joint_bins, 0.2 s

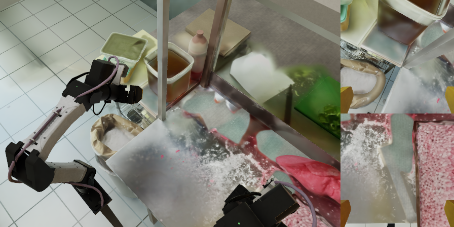R joints -13 76 98 -83 -6 -11, 277 -274 317, 51 0 -86, 0 -100 0, 94. L joints 18 65 66 -47 6 -15, 308 313 253, 69 12 -71, 41 -88 25, 94. Camera -11 -244 1056, 38 39 -84, 72 -70 0

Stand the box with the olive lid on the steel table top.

128 128 128 128 128 128 255 131 126 109 160 124 104 255
